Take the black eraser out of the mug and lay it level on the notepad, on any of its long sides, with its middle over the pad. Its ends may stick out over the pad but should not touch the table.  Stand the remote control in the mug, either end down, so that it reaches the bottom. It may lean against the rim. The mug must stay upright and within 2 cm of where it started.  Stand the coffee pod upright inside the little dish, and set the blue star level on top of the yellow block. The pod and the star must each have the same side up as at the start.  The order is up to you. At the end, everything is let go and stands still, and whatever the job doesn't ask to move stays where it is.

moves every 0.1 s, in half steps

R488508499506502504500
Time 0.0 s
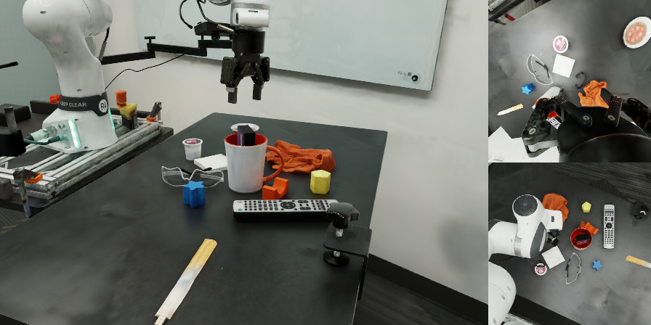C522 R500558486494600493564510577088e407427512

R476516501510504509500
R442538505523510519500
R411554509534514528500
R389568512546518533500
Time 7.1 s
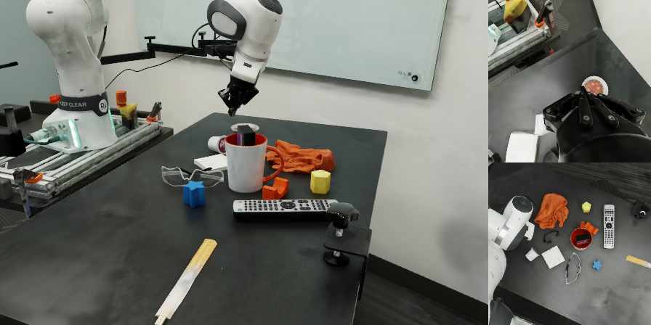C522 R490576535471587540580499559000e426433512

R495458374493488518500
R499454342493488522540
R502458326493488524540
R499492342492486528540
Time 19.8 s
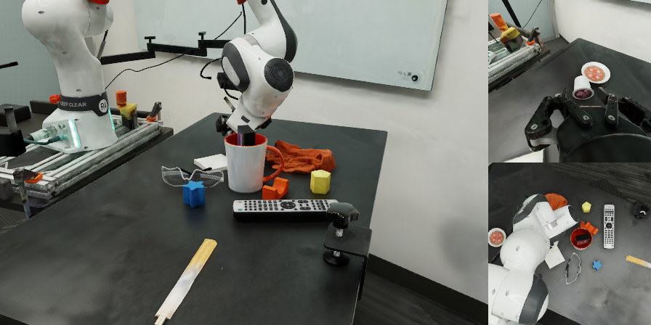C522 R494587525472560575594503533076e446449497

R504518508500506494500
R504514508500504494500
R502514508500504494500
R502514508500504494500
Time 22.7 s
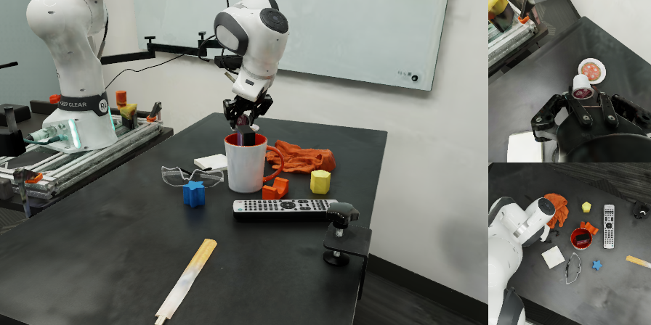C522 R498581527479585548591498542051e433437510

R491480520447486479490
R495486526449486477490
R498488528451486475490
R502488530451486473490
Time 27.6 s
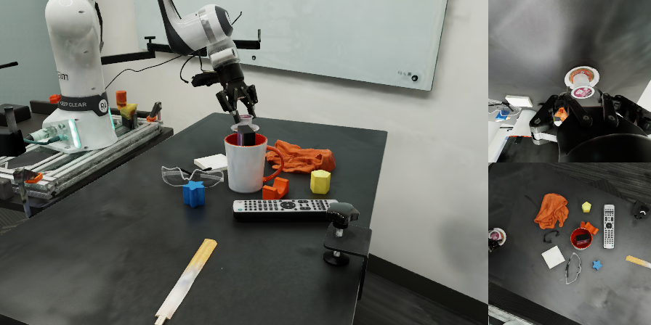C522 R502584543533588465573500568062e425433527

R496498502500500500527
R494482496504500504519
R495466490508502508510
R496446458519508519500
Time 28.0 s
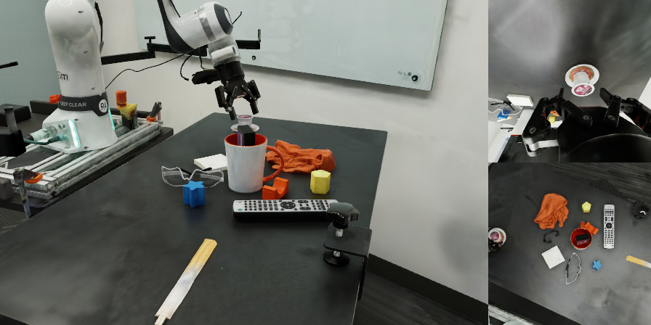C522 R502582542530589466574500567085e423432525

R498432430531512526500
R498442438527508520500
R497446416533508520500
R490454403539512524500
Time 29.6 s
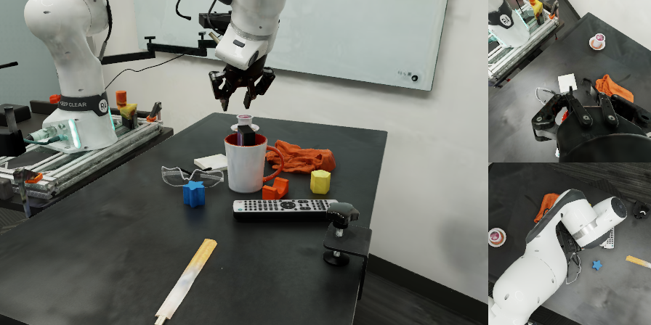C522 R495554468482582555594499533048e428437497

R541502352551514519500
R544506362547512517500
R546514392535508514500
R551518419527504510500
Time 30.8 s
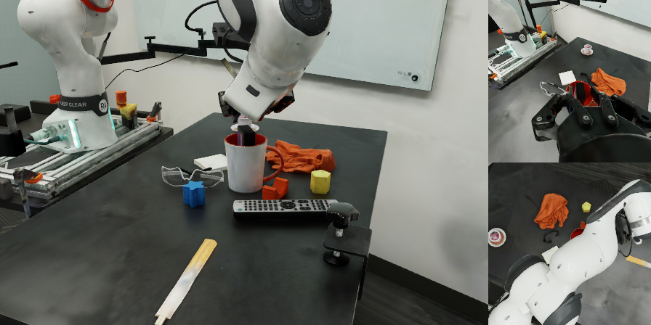C522 R502553446480561577597500526048e446462475

R504506496
R502500496
R500496498
R498494498
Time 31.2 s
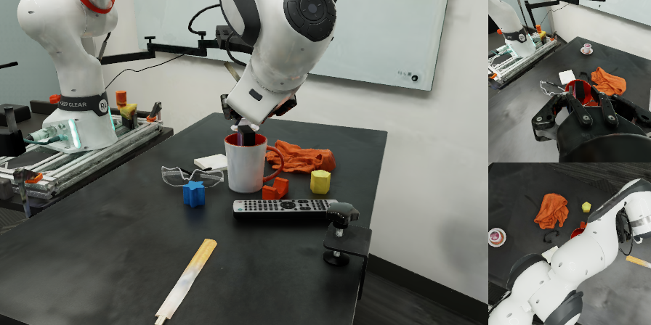C522 R502554445479561577597501525048e447464474

R498496500
hold
R498498504
R498498504
R498498504
R498498504
R498498504
R498498504
R498498504
R498498504
R498498504
R498498504
hold
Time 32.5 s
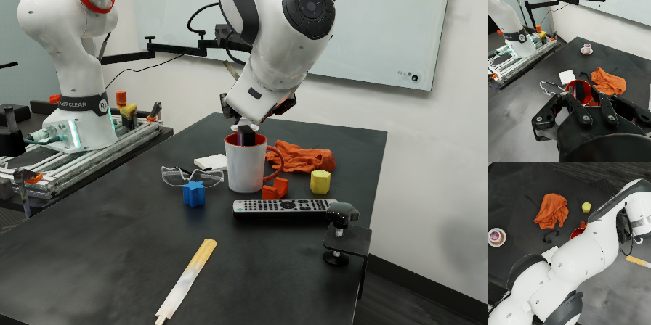C522 R502553445480561577597501525048e447464474

hold
hold
hold
hold
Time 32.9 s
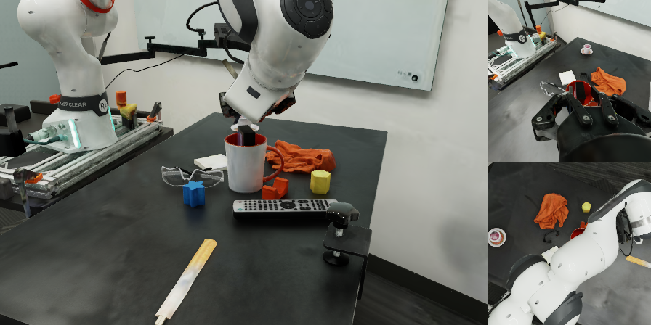C522 R502553445480561577597501525048e447463474

R502504500
R503516510498502500500
R505528520498504498500
R502546528498506498500
R500556532498506498500
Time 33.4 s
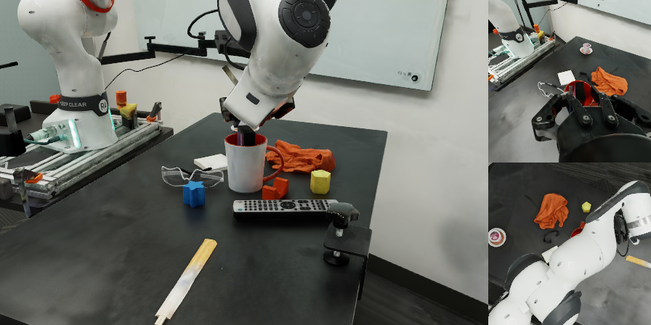C522 R502557448481561577597501524048e447462475

R495552526
R493544518
R496526508
R498512502
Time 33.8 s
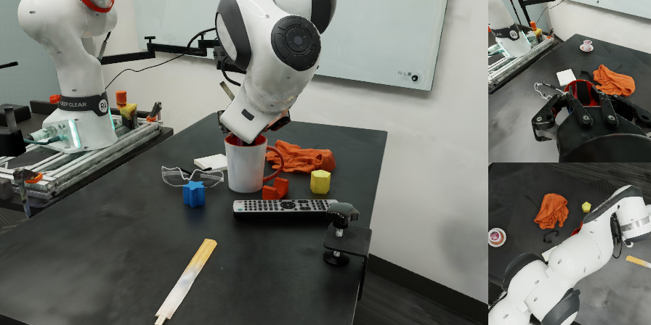C522 R501563452481560578597502522048e448462476

R502504498
R504500496
R504502496498500496460
R504504496498500496460
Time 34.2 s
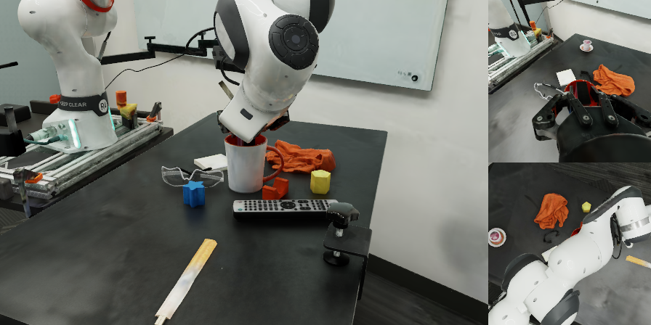C522 R501563452482561577598502522041e447462476

R502504496498500496460
R502504498498500498464
R500502498500500498473
R500500498500500500481
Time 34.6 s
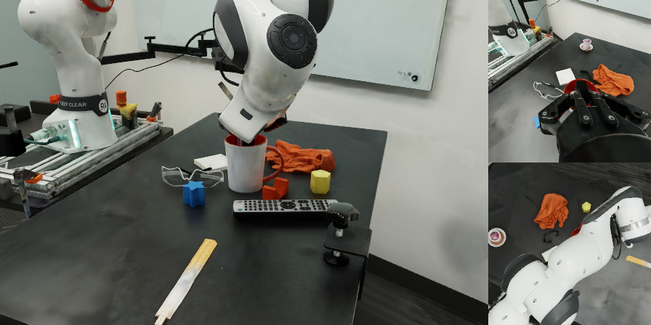C522 R501563451482561577598500522019e447461477

R500500498500500500481
R500500498500500500481
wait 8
R490480507
R479460515
R477420517
R479388515
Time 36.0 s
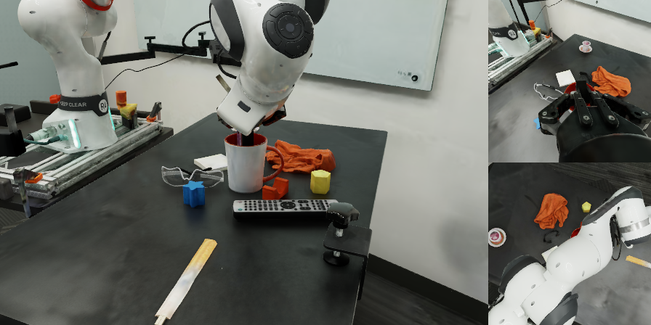C522 R500559452484562577598499521019e445458478

R479362515
R477352515
R472368526486502505490
R468390536476506503490
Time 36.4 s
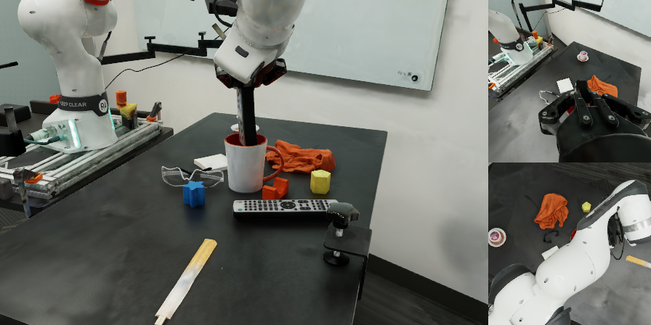C522 R500539453486564575598497521019e437448483

R465424554464508502490
R468450566454510499490
R472474576450510497490
R473486581448510497490
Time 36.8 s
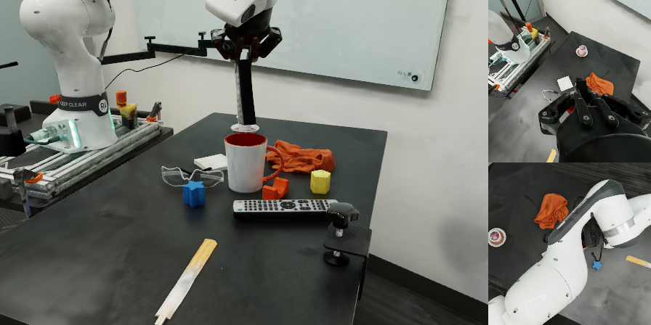C522 R499530460491579560598498517019e423435494

R467498584448510497490
R461504586448512497490
R457512586450512495490
R455514586450512495490
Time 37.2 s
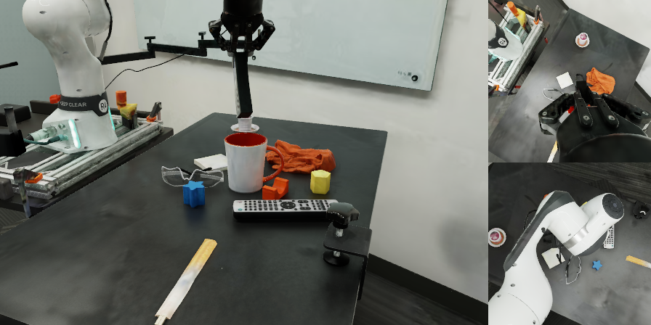C522 R497531471495592538599500513019e405428505

R455524580448512495490
R458530574448512495490
R460542566448512495490
R463550556448512495490
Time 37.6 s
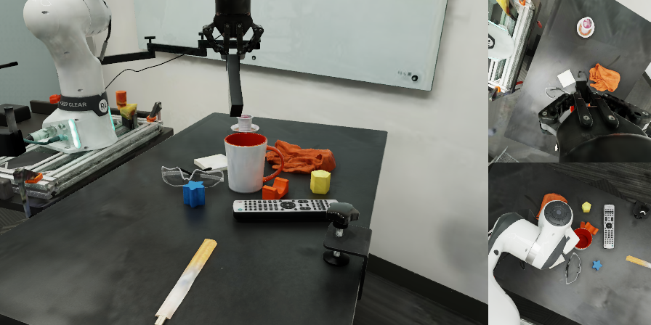C522 R493536483498599512600501508019e390426513

R465562546448512495490
R470568540448510497490
R472576532450510497490
R476580527450510497490
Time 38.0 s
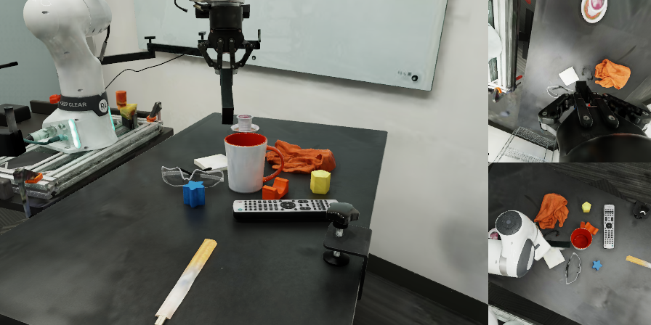C522 R489547491500599485600501503019e385426519

R479584517452512497490
R483588511454512499490
R492568504468508500490
R498572502470508500490
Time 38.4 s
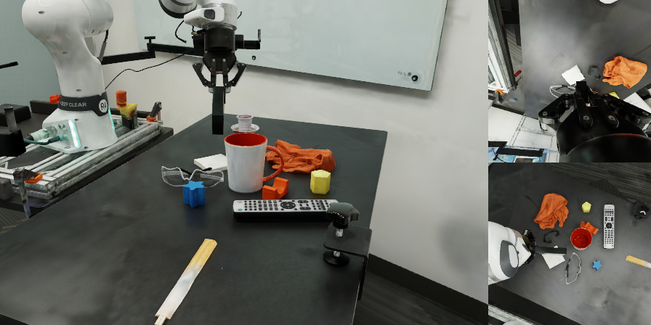C522 R485558494500593463600500499019e390426522

R504572498470508500490
R506568498472508500490
R508566502476506503490
R510558501480506503490
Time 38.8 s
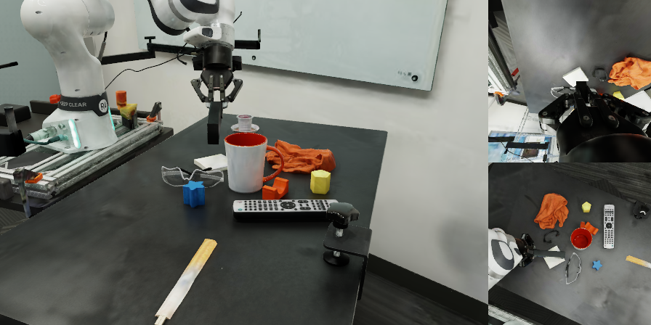C522 R483568495499587451600499497019e401426520

R514546495482506503490
R518538493484506503490
R519530491484506503490
R521522491486504503490
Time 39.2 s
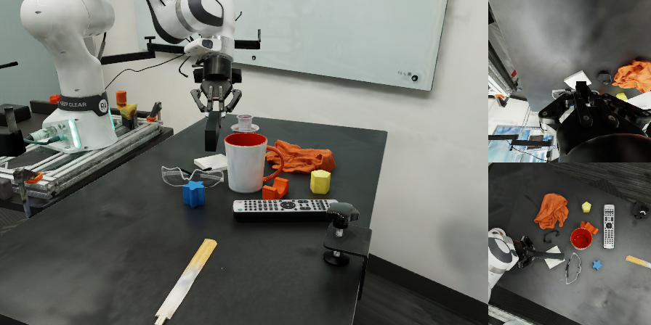C522 R482574495498583445600499495019e409428518

R519520491488504503490
R518518493488504501490
R516518493488504501490
R514518493488502501490
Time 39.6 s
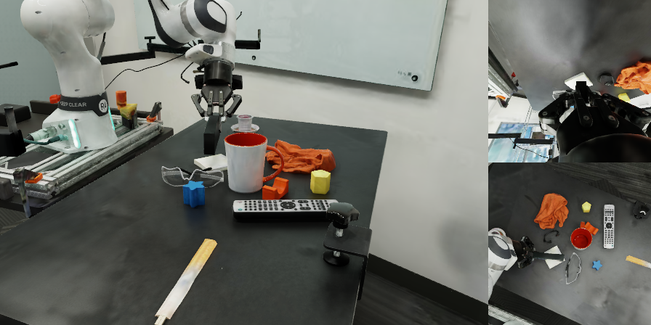C522 R482577495496581442600500493019e414429516

R516514495490502501490
R516508495492500502490
R518502495492500502490
R520498493492500502490
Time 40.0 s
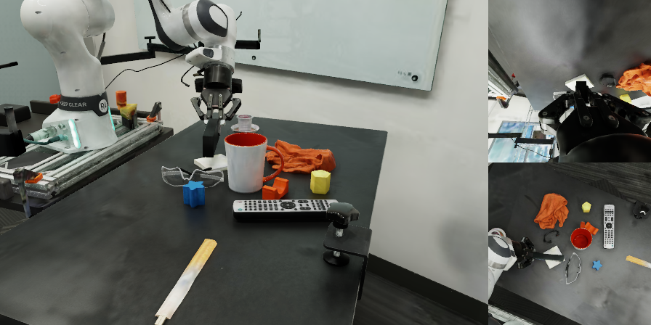C522 R481578495496581441600500493019e417429515

R520498493494500502490
R520498495494500500490
R516500497
R510502497
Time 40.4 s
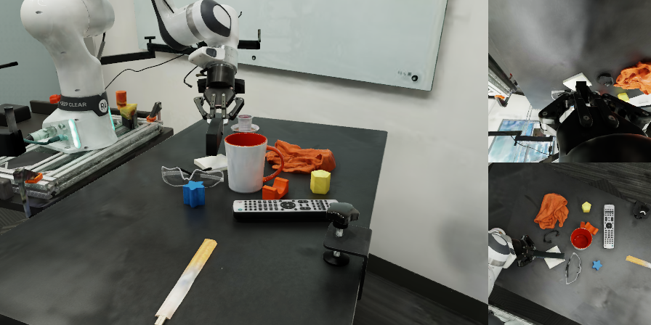C522 R483578495496579439600500493019e418430515

R504502498
hold
hold
R498498496
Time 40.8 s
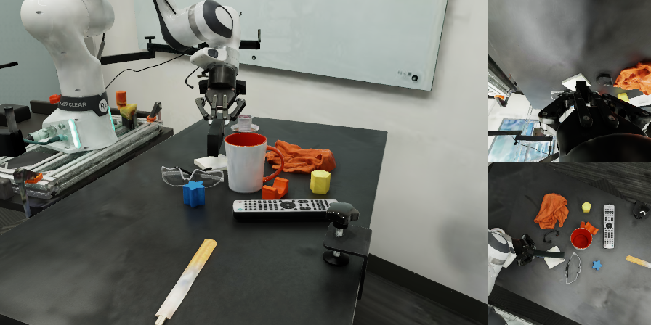C522 R484578495495579439600500492019e419430514

hold
hold
hold
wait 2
R500510500
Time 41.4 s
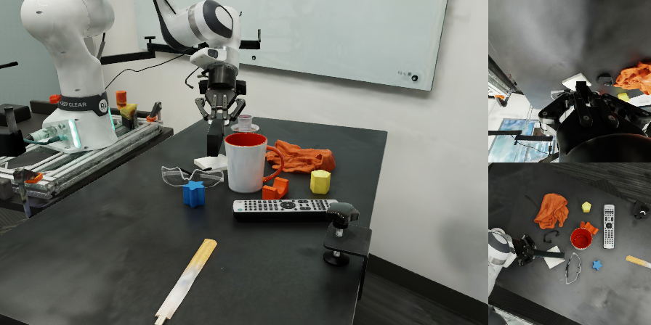C522 R484578495495579439600500492019e420431514

R502520500
R500534502
R498548504
R496548506
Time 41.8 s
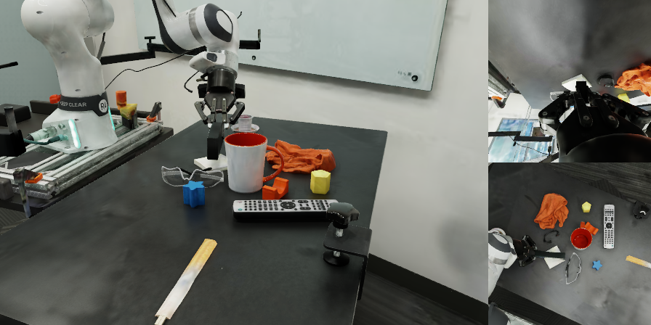C522 R483581494496578438600499493019e422431513

R496544508
R500532508
R502522508
R506514508
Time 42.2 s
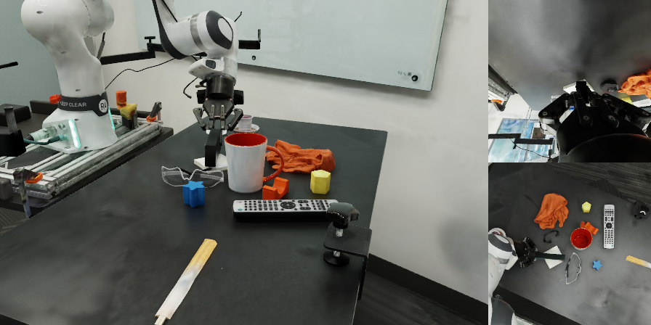C522 R482585494496578438600500493019e426433512

R506510508
R506508506
R504508506
R504508506
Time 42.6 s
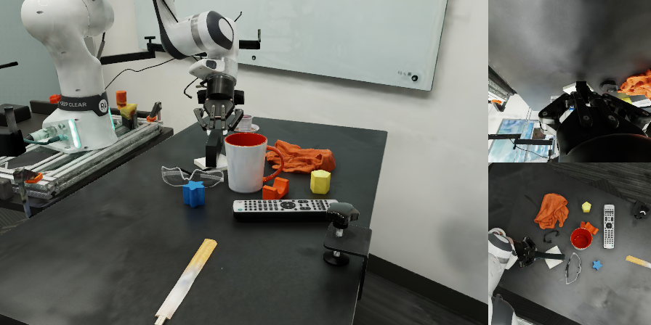C522 R483585494496578438600500493019e426433512

R502508504
R502506504
hold
hold
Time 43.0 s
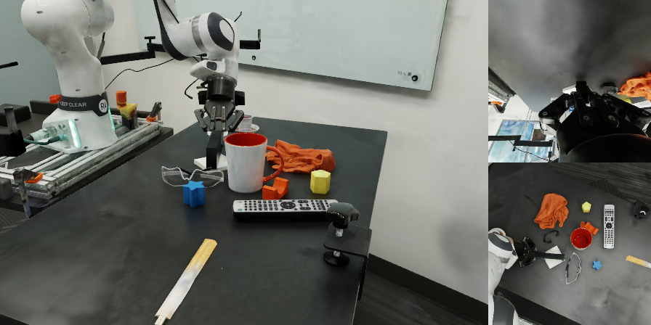C522 R483586495495579439600500492019e427434511

hold
hold
hold
R500498498500500500539
R500498498500500500539
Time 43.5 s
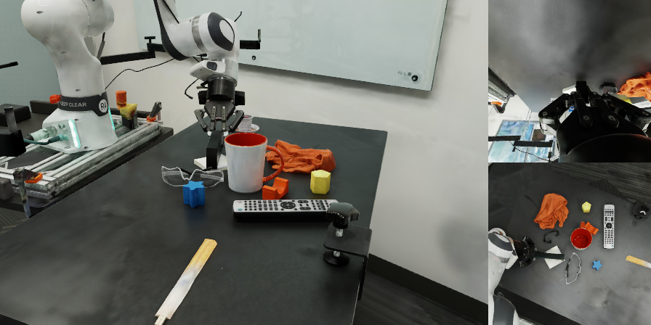C522 R483586495495579439600500492024e427434511

R500496498500500500539
R500496500500500500530
R496480496504502500521
R492462494508502500513
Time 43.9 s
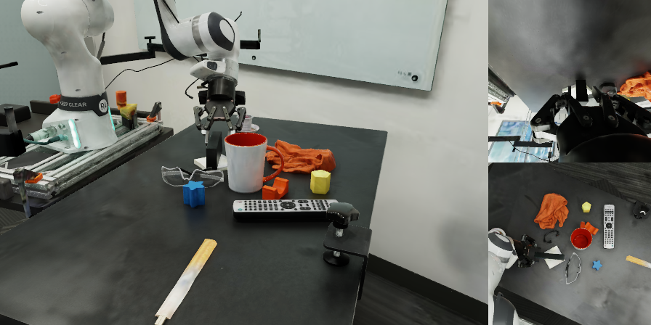C522 R483586495496580440600499492056e425433512

R489422477520508499500
R484386461530512498500
R472368428540514494500
R461364408545514491500
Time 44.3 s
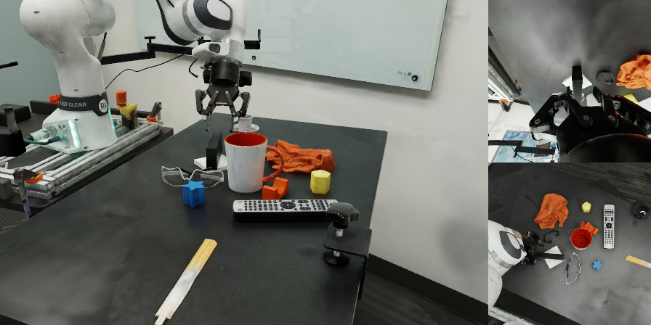C522 R484573490491589454599502484058e412428514

R447398383547514489518
R437434372547514487518
R429484368547514487516
R427520370545514489507
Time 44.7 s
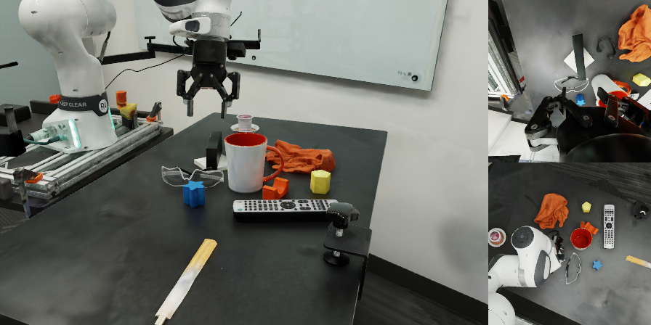C522 R478562468495597477597499475076e395426515

R437544372545514489500
R451556373547514489500
R479562371547514487500
R504566364547514487500
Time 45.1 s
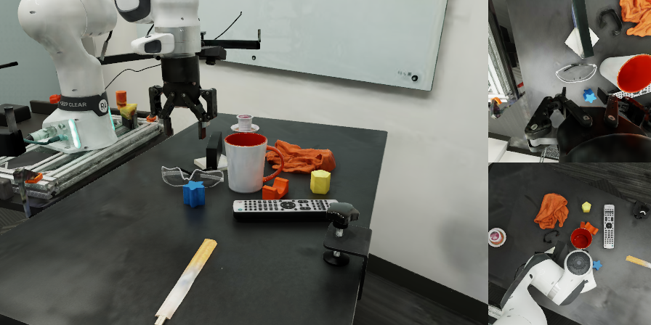C522 R469568449503600501594497466076e399427506

R527564371543512488500
R539566386541510492500
R541556422534506494500
R539544450528504496500
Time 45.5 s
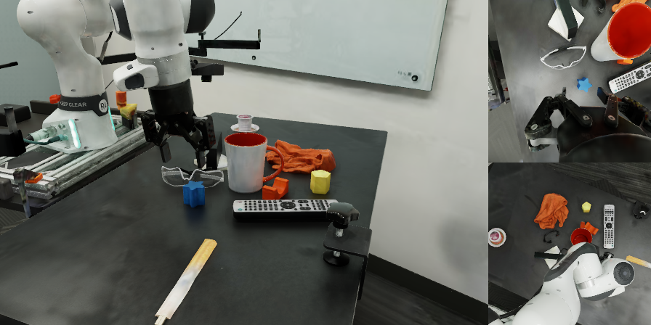C522 R472575431509598516591498459076e414432494

R529528482522500497500
R522514501516498497500
R517504511512498497500
R513500517512498497500
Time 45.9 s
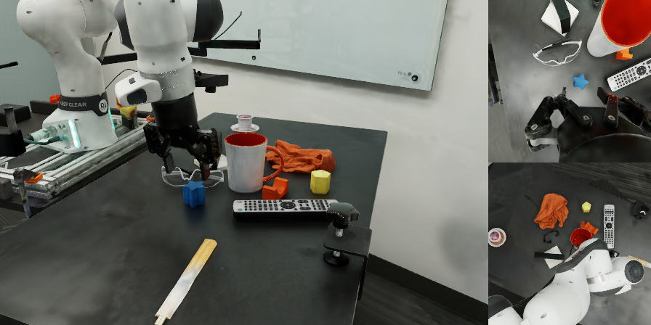C522 R474578427509598519591499458076e419435490

R511498519510498497500
R509500519510498497500
R507500514508500498500
R504502508
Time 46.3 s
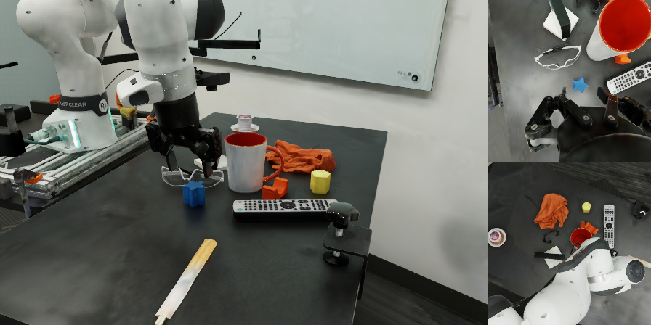C522 R475577429510597523591500459076e419435489

R502502504
hold
hold
hold
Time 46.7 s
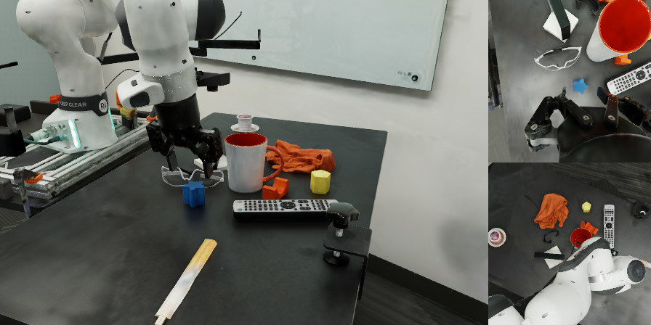C522 R475578430510597524591500459076e420436489

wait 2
R506514500
R514530503
R516548505
R514562503
R506558500
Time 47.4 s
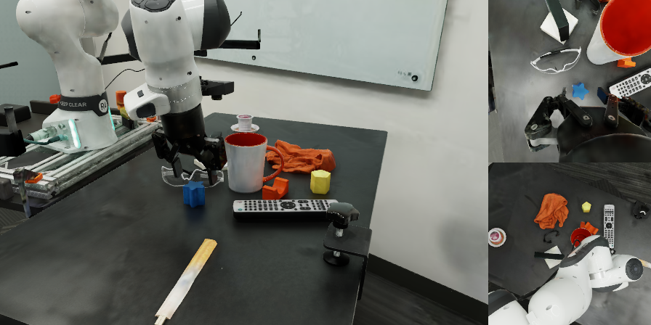C522 R477583432510596526591501459076e423438487

R498550498
R496532494
R499516490
R501504490494498498500
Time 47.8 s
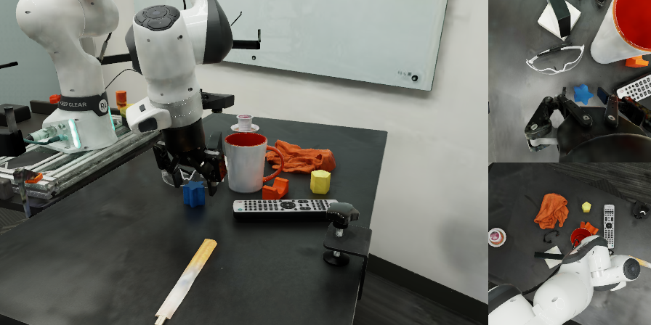C522 R477588433510596526591502459076e426440485

R503500490494498498500
R503500490494500498460
R500500492494500498460
R498500494496500500460
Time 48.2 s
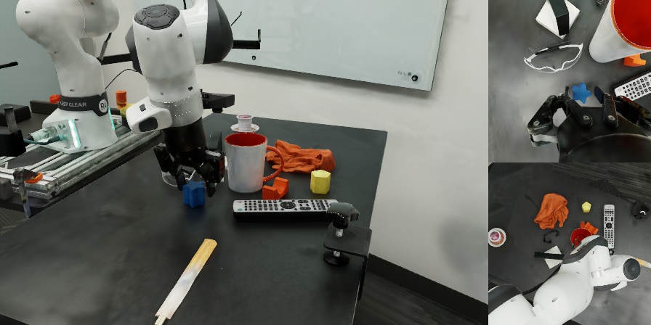C522 R477588432510596525591501459060e426440485

R498502500498500500460
R496502502498500500460
R496502502500500500460
R496502504500500500460
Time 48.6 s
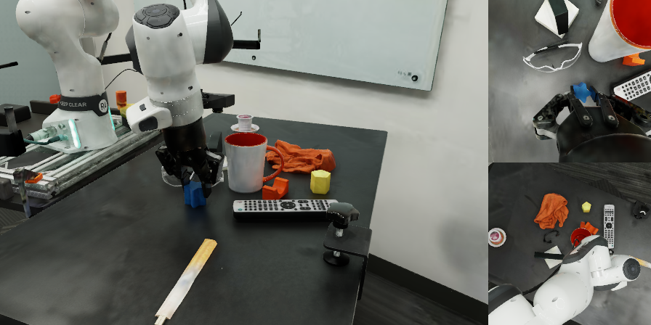C522 R477588431511597524591500459043e426440485

R496502504500500500460
R496502504500500500460
R496502504
R496502504
R496502504
R496502504
R496502504
R496502504
R496502504
R496502504
R496502504
R496502504
R496502504
R496502504
R506486502
R516470499
R547438489
R577408478500502502490
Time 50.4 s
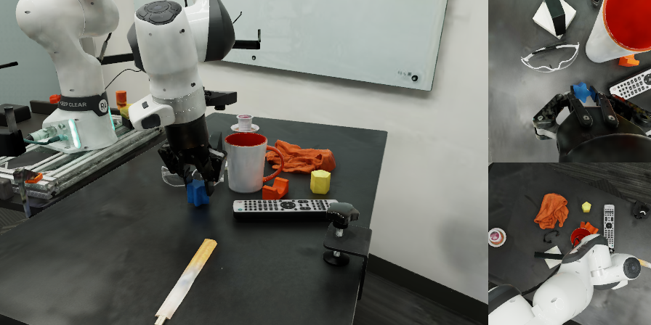C522 R480585430512597523591499459043e426439485

R604390474502506502490
R616384473502508504490
R611410478502512506490
R601440484504514508490
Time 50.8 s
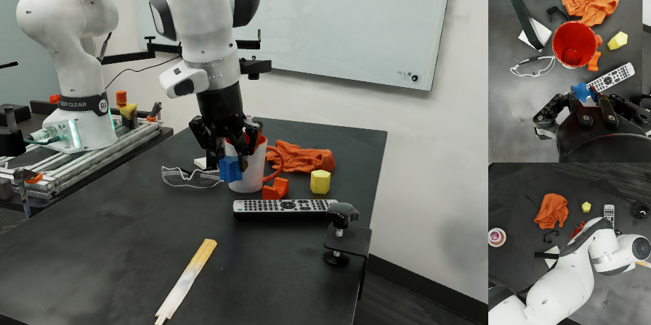C522 R497571426515596522590496456043e426439487

R595464485504516508490
R569484488503512510490
R570504496503514510490
R576518504503518510490
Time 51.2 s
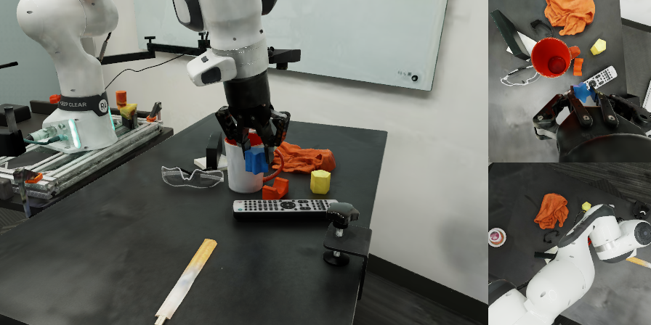C522 R509568425517596521586496450043e430441486

R588522511503522510490
R595520525504524508490
R598514534502524506490
R598510540502526504490
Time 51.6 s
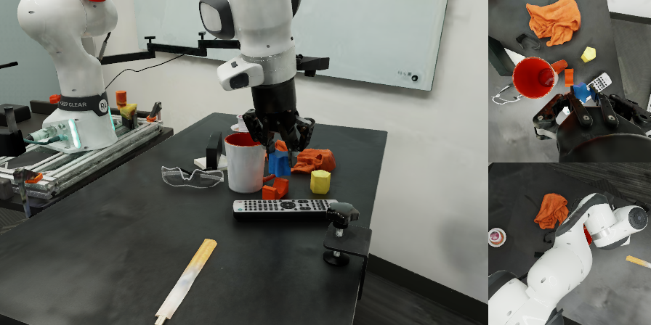C522 R521571430516596521581499442043e436445486

R593504547500524504490
R589500553500524504490
R585496557500524504490
R564496540500518502490
